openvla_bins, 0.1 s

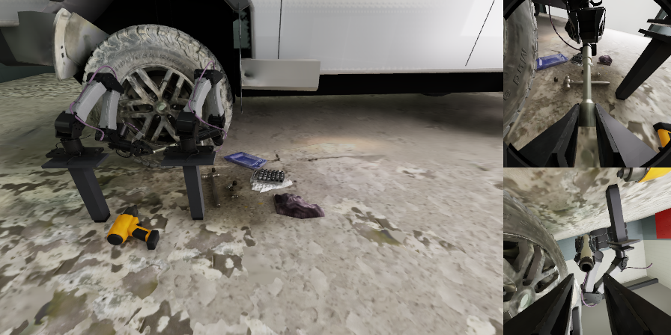R -356 -139 1202, -95 30 -3, 12 29 -95, 39. L -518 -83 1201, 95 23 21, 13 34 -93, 22. Camera 789, 0 -86 -51

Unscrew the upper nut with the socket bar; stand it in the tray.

128 128 128 127 128 128 112 128 128 128 128 128 128 0
